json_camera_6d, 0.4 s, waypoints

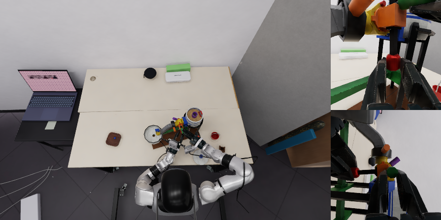R 104 119 927, -75 -54 39, -10 -48 -87, 13. L 97 133 1001, 42 -90 13, 87 36 -33, 19. Camera 1116, -1 -44 -90
{"right": {"position": [0.104, 0.119, 0.927], "rotation": [-0.656, 0.690, -0.307, -0.101, -0.483, -0.870], "gripper": 0.013}, "left": {"position": [0.097, 0.133, 1.001], "rotation": [-0.248, -0.249, -0.936, 0.874, 0.361, -0.327], "gripper": 0.019}}

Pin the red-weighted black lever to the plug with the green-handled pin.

{"right": {"position": [0.104, 0.119, 0.927], "rotation": [-0.656, 0.690, -0.304, -0.102, -0.481, -0.871], "gripper": 0.000}, "left": {"position": [0.097, 0.133, 1.001], "rotation": [-0.256, -0.240, -0.936, 0.872, 0.360, -0.331], "gripper": 0.038}}
